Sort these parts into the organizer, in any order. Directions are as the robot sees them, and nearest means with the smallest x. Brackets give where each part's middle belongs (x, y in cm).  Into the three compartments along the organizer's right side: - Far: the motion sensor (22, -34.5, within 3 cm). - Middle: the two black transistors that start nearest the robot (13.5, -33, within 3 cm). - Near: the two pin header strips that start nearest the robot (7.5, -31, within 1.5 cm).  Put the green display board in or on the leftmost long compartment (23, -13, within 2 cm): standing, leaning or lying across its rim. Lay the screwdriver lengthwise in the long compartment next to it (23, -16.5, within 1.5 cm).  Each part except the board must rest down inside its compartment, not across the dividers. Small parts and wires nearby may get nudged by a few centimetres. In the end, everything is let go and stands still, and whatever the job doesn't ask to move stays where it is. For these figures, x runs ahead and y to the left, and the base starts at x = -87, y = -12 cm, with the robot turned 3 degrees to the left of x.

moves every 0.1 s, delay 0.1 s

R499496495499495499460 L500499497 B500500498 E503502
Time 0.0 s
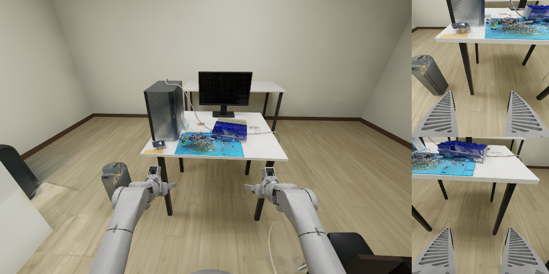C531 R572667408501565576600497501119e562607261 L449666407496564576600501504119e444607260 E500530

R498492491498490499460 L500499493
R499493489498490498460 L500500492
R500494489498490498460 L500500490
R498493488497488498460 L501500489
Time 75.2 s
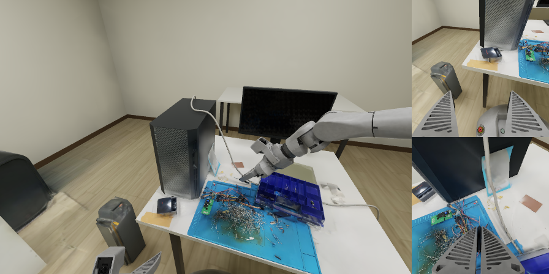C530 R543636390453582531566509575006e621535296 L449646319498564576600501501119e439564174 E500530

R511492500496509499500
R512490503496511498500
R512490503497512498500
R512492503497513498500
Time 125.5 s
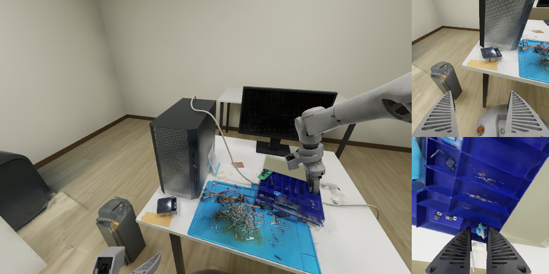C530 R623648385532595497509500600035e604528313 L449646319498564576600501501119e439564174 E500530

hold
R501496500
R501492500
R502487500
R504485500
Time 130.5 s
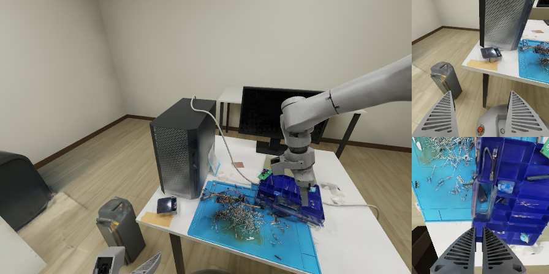C530 R595637357530595490533500594013e606516311 L449646319498564576600501501119e439564174 E500530

R490504487500503500500e495496503
R488501492
R488502491500502500500
R489504488499503501500
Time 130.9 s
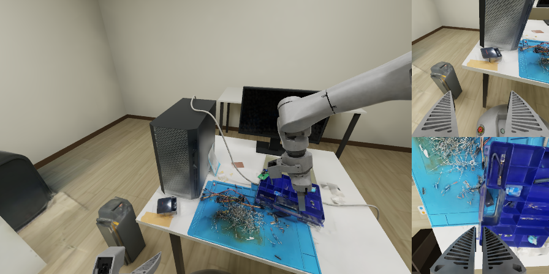C530 R592638354530595489536499593013e605516312 L449646319498564576600501501119e439564174 E500530

R490504487499503501500e494496503
R489504487e493493504
R487502495501501500500
R487504492501502500500
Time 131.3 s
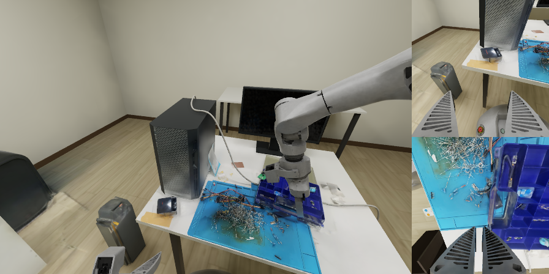C530 R587640349529595488540500592013e603516313 L449646319498564576600501501119e439564174 E500530

R490505488500503500500
R491506486499503500500e492493504
R490506487499503500500e490488505
R486502498
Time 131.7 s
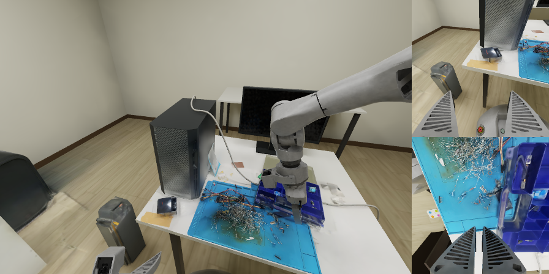C530 R583642343529595485544501590013e601516314 L449646319498564576600501501119e439564174 E500530

R488503495501502501500
R488505490
R490506488500502500500e490489504
R490506488500503500500e487485505
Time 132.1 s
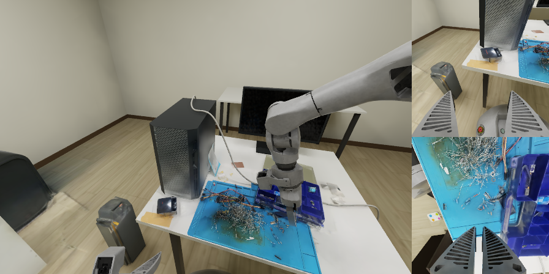C530 R580644338528595484547501588013e599515316 L449646319498564576600501501119e439564174 E500530

R486502498
R488504495501502501500
R488506491
R487507490500502501500e487491505
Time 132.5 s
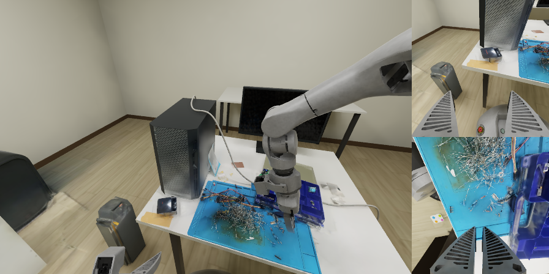C530 R576646337527595485549500587013e595512317 L449646319498564576600501501119e439564174 E500530

R486506490500503501500e484488505
R487503496
R489505494501502500500
R489506491
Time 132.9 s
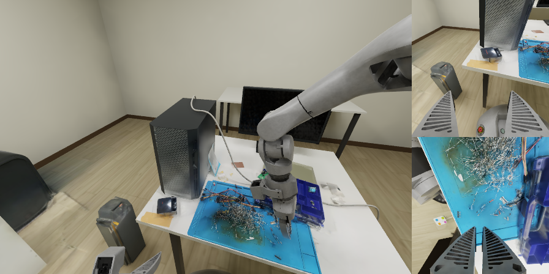C530 R572647333526595484552500585013e592510318 L449646319498564576600501501119e439564174 E500530

R490506491500502500500
R491505491
R492505492500502500500e492496502
R492505492e492496502
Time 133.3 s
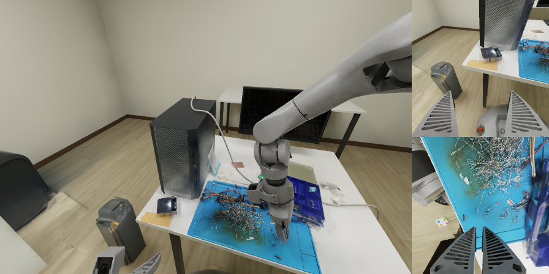C530 R569649330526595483555500584013e590511319 L449646319498564576600501501119e439564174 E500530

R492503496501501501500
R493503496
R494503496500502500500
R495503496
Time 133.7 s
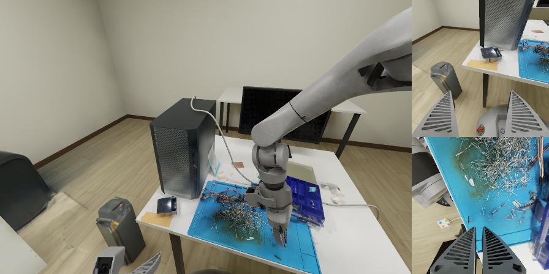C530 R566651327526595482556500583013e588510320 L449646319498564576600501501119e439564174 E500530

R495503496
R495503496
R495503495500501501500
R495503495
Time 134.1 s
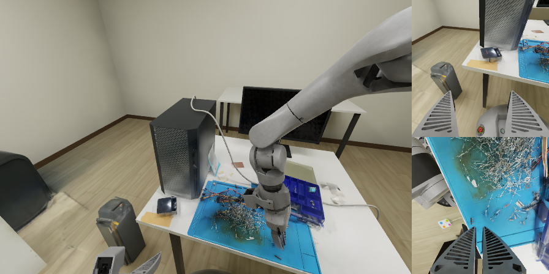C530 R565651326526595483557500582013e587510320 L449646319498564576600501501119e439564174 E500530

R495503495
R495503495500502500500
R495503495
R496503496
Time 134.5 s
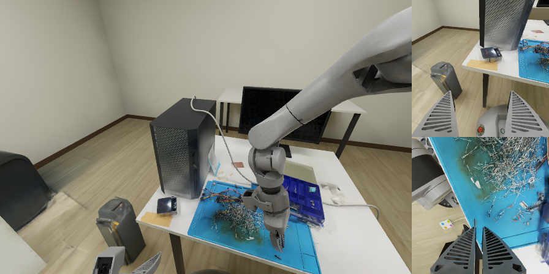C530 R563652325525595482558500581013e587511320 L449646319498564576600501501119e439564174 E500530

R496503496
R496503495500502501500
R496502496
R497501497
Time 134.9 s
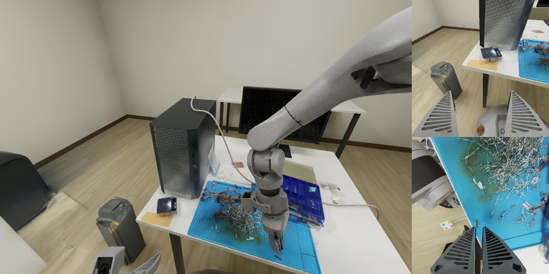C530 R562653324525595482559500581013e586511321 L449646319498564576600501501119e439564174 E500530

R498501498
R499501499
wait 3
R500506498
R502511497500499500500
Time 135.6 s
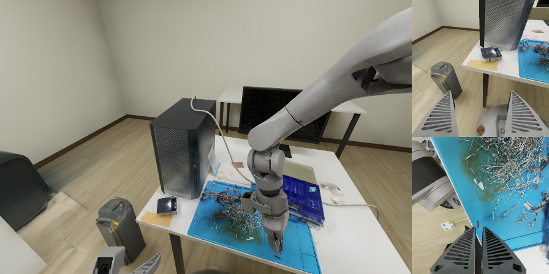C530 R562654323524595482559500580013e586512321 L449646319498564576600501501119e439564174 E500530

R502508499
R502506500
R502508500
R502508501
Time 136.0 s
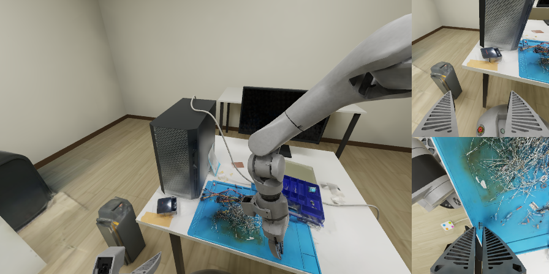C530 R562657322524595481559501581013e587514321 L449646319498564576600501501119e439564174 E500530

R501506502
R501504503
R501503503
R501502503
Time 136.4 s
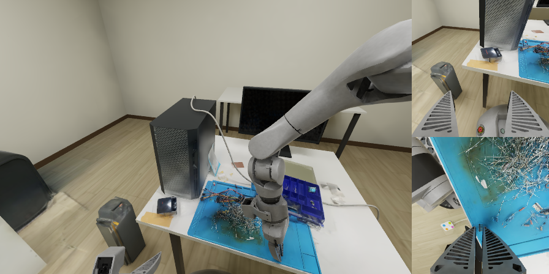C530 R563659322524595481559501581013e587515321 L449646319498564576600501501119e439564174 E500530

R501502503
R501502503
R501502502
R500501502
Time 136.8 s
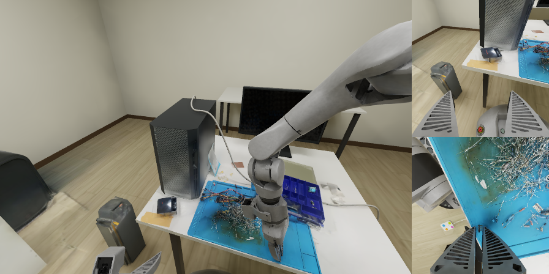C530 R563659322524595481559501581013e586516321 L449646319498564576600501501119e439564174 E500530

R500501502
R500501502500499499495
R500502502500499499495
R500500500500500500495 B500500500
R500500500500500500495 B500500500
R500493500
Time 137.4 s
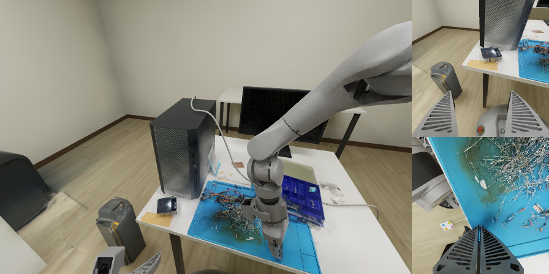C530 R563659322525595481559500581001e586516321 L449646319498564576600501501119e439564174 E500530

R500493500
R500496502e500497499
hold
R500498500500500500509
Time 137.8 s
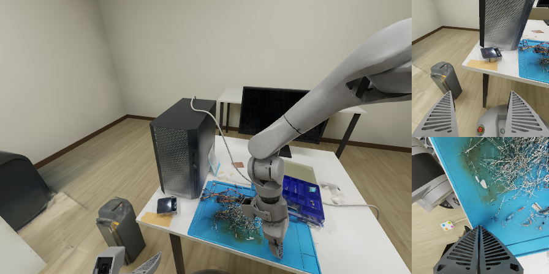C530 R563658322525595482559500581001e586514321 L449646319498564576600501501119e439564174 E500530

R500493501
R501488502
R501485504
R500485505
R500485507
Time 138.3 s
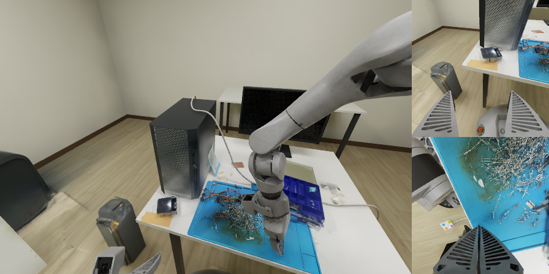C530 R563653323525595481559500581001e587512321 L449646319498564576600501501119e439564174 E500530

R500491505
R500496504
R500499502
hold
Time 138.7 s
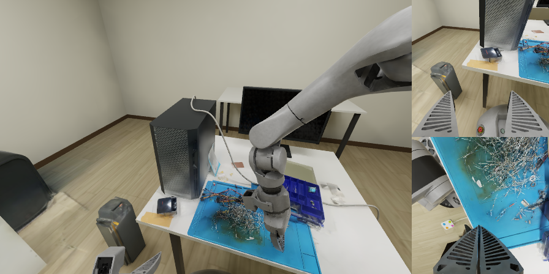C530 R563651324525595481559500581001e587510320 L449646319498564576600501501119e439564174 E500530

hold
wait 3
R505498504500494501500
R509497507500489501500
R508497503499491501500
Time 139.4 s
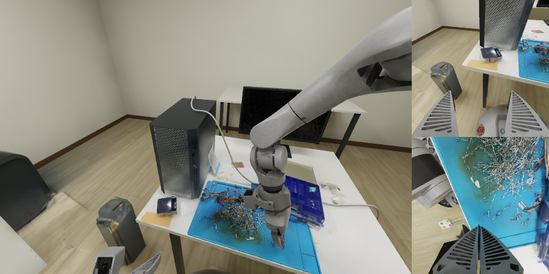C530 R565651326525595483554500584001e588510320 L449646319498564576600501501119e439564174 E500530

R508497503499491502500
R510496505500488502500
R510496504500489502500
R510497504500488502500
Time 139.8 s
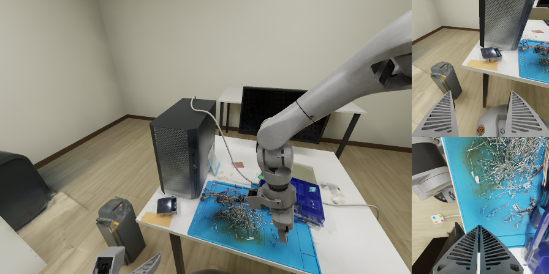C530 R569649329525596488538502593001e592508318 L449646319498564576600501501119e439564174 E500530

R511497505499487502500
R508497503499489502500
R508497504500489502500
R510498506500487503500
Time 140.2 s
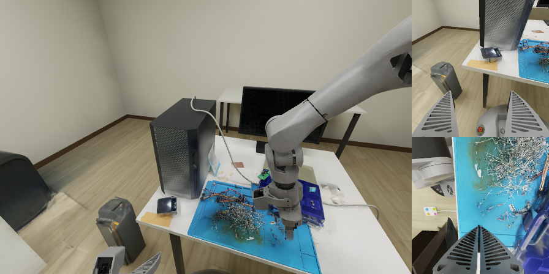C530 R573648332525596491523503597001e596506315 L449646319498564576600501501119e439564174 E500530

R508498505500489503500
R506497504500489503500
R508497505499486503500
R506497504499488502500
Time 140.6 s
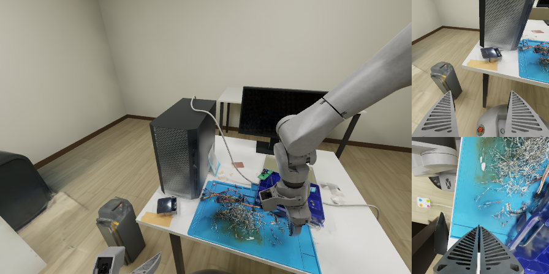C530 R578647335523597496501503600001e601501311 L449646319498564576600501501119e439564174 E500530

R506497505500489503500e513494489
R508497506500486503500e517495486
R506498502499489503500
R505497502499489503500
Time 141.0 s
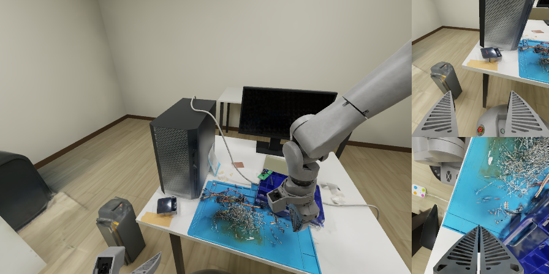C530 R582646338521598500484503599001e605498306 L449646319498564576600501501119e439564174 E500530

R508497505500486503500
R505497504500489502500e515499487
R504497504499489503500e518502485
R508498504499486503500
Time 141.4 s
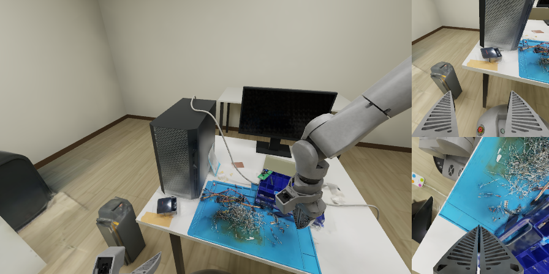C530 R586645340518598504466503594001e610495301 L449646319498564576600501501119e439564174 E500530

R505498503500489503500
R505497504500489503500e515501484
R508497506499485503500e519504480
R505498502499490503500
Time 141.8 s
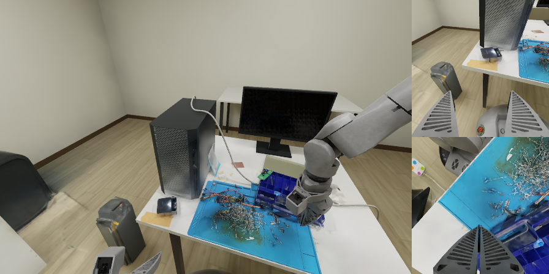C530 R589644343514599507447502585001e615495295 L449646319498564576600501501119e439564174 E500530

R505498503500490503500
R508497505500485503500
R505498503499490502500e522520478
R504499502499491503500
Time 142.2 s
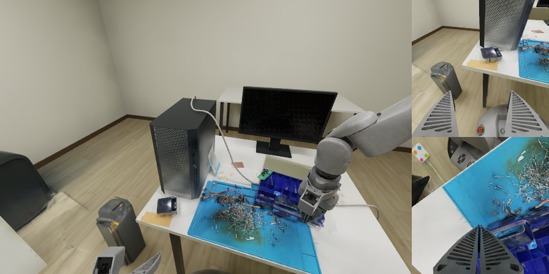C530 R593642345511599509435500576001e622499288 L449646319498564576600501501119e439564174 E500530

R507499504499485504500
R505499501499490502500e516522479
R504499501499491503500
R506499502499486504500
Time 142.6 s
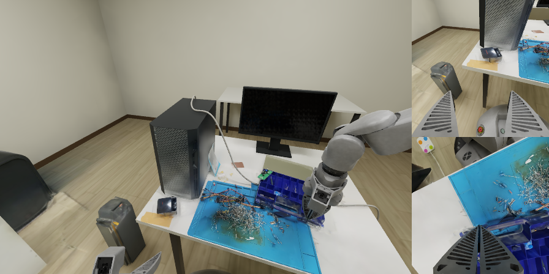C530 R595642347507599510424499565001e627505281 L449646319498564576600501501119e439564174 E500530

R510498504500485503500e507513488
R509497505500487502500e508518488
R508498504499490503500
R509499502498491502500
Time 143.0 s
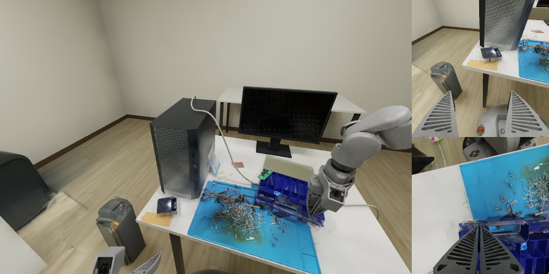C530 R600640350501599511412496547001e630510277 L449646319498564576600501501119e439564174 E500530

R508499503499495501500e503515496
R508499503e505520493
R507503498
R506502498
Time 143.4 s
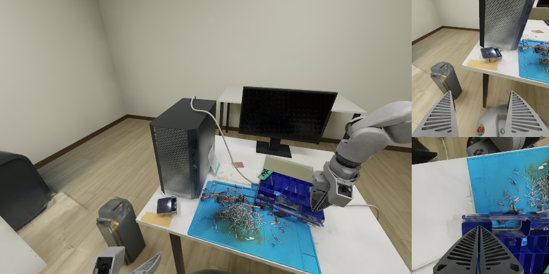C530 R603639353500599511410495543001e631515276 L449646319498564576600501501119e439564174 E500530

R505500500e502514496
R504500502e502516496
R504506495
R503505496
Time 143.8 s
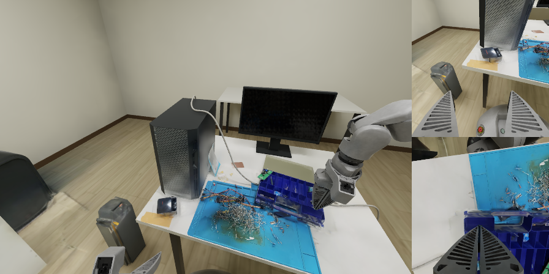C530 R605638355500599511410495543001e631518275 L449646319498564576600501501119e439564174 E500530

R501503498
R500502499e501507499
R500505499e500509500
R502511495
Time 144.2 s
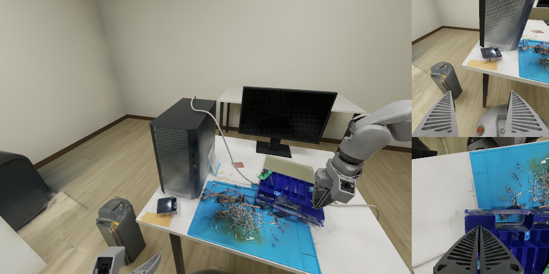C530 R606638356500599511410495543001e631520275 L449646319498564576600501501119e439564174 E500530

R501511496
R499509498
R499506499
R499506499
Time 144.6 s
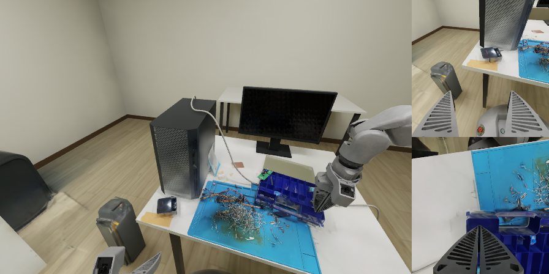C530 R607642355500599510410496543001e631521276 L449646319498564576600501501119e439564174 E500530

R498506499
R498506499
R498506500
R498506500
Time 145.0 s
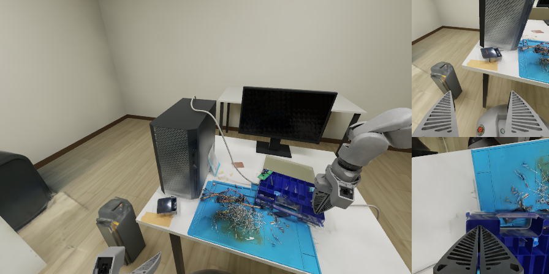C530 R607644355500599510410496543001e631522277 L449646319498564576600501501119e439564174 E500530

R498506499
R498506499
R498506500
R498504500
